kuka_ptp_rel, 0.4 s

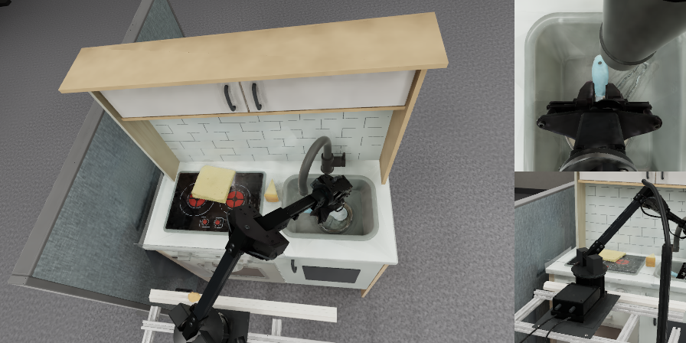R joints -40 49 -16 17 73 39, 327 -215 50, -2 40 -92, 100 4 -1, 17. Camera 8 -250 828, 47 23 -85, 14 -97 -19

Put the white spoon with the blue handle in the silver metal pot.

PTP_REL {A1 0.03, A2 -0.04, A3 0.09, A4 0.06, A5 -0.16, A6 0.22}
GRIP(27.5)
